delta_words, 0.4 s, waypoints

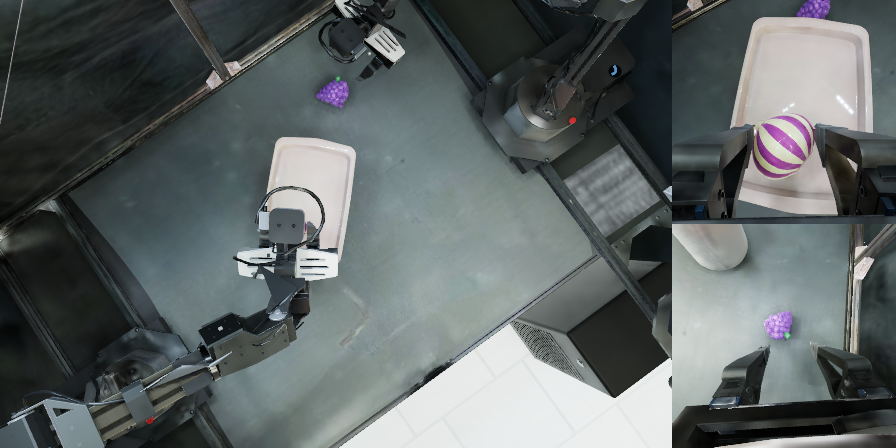R 17 943 381, -42 83 -36, -71 -6 70, 60. L -78 831 54, 1 76 65, 100 1 -3, 45. Camera 1007, 0 100 7, 100 0 0

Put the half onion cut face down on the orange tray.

R right 10 down 14 away 3 tipnear 2 cw 1 tipright 2 open 1 L right 9 down 22 away 34 tipnear 1 ccw 2 tipleft 1 close 18
